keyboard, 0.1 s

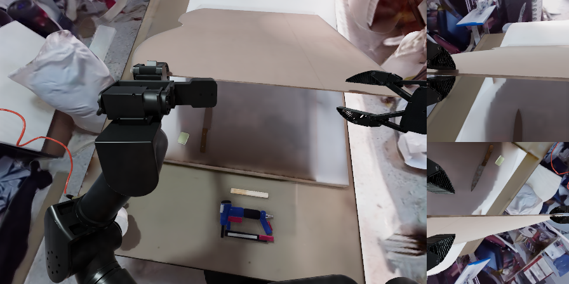R 281 410 276, -69 45 57, 9 -73 68, 57. L -147 425 363, -7 64 76, -6 76 -65, 9. Camera 948, -4 92 38, 100 5 0

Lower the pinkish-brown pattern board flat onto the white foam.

R> a2 f3 w7 L> x9
